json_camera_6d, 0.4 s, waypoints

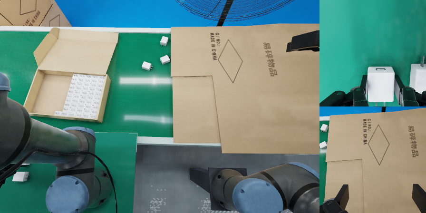R 355 -140 397, 2 -18 98, 100 4 -1, 87. L -587 232 706, 1 31 95, -2 95 -31, 39. Camera 760, -1 -31 -95
{"right": {"position": [0.355, -0.140, 0.397], "rotation": [0.038, -0.982, -0.184, 0.999, 0.041, -0.015], "gripper": 0.087}, "left": {"position": [-0.587, 0.232, 0.706], "rotation": [1.000, 0.017, -0.016, -0.022, 0.950, -0.311], "gripper": 0.039}}

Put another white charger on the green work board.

{"right": {"position": [0.355, -0.140, 0.397], "rotation": [0.038, -0.982, -0.184, 0.999, 0.041, -0.015], "gripper": 0.087}, "left": {"position": [-0.587, 0.229, 0.700], "rotation": [1.000, 0.017, -0.014, -0.021, 0.950, -0.311], "gripper": 0.049}}
